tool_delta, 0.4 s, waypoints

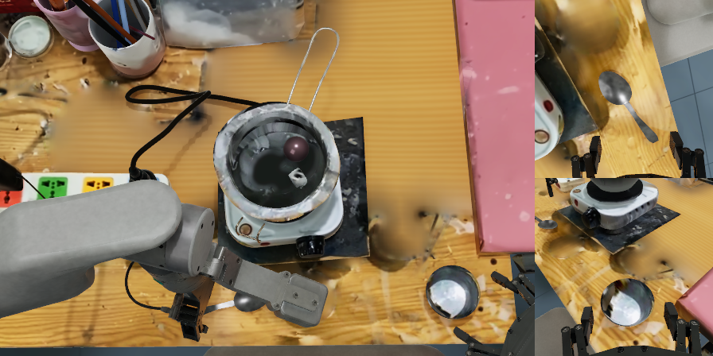R 182 842 57, -73 40 55, 60 -1 80, 70. L -137 837 76, 2 99 -12, -26 -11 -96, 70. Camera 897, -8 97 25, 100 8 0

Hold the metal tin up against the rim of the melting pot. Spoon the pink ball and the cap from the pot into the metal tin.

R498499500499500501500 L505508505502493517500
